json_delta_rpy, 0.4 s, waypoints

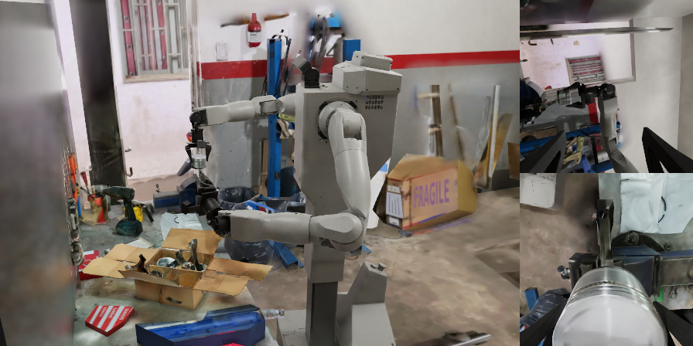R 567 -348 269, -3 16 -99, 98 19 0, 77. L 559 187 323, 40 -87 28, -16 23 96, 65. Base. Head 0 42. Camera 508 1836 989, -10 -93 -34, -99 11 0

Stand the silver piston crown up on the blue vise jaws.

{"right": {"position": {"x": -4.4, "y": -3.5, "z": -4.0}, "rotation": {"roll": -0.5, "pitch": 0.7, "yaw": 0.2}, "grip": 0.40}, "left": {"position": {"x": 0.2, "y": 0.2, "z": -0.4}, "rotation": {"roll": -0.1, "pitch": 0.1, "yaw": 0.2}, "grip": 0.73}}
